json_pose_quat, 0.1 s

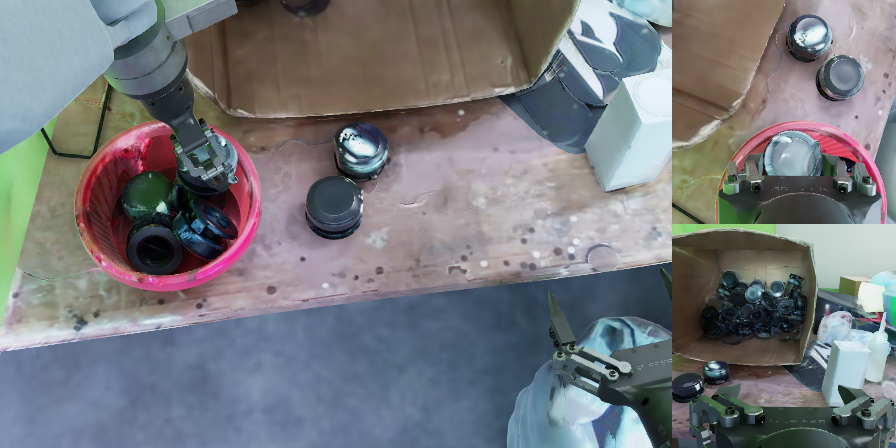R 421 -219 151, 95 12 -28, 13 -99 0, 103. L 615 135 80, -1 -18 -98, -92 -37 8, 61. Camera 117 51 967, 42 -4 -90, -9 -100 0
{"right": {"position": [0.421, -0.219, 0.151], "rotation": [0.039, -0.797, -0.049, -0.600], "gripper": 0.103}, "left": {"position": [0.615, 0.135, 0.080], "rotation": [0.078, 0.828, -0.554, 0.043], "gripper": 0.061}}

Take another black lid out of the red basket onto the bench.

{"left": {"position": [0.616, 0.136, 0.114], "rotation": [0.076, 0.828, -0.554, 0.044], "gripper": 0.046}}
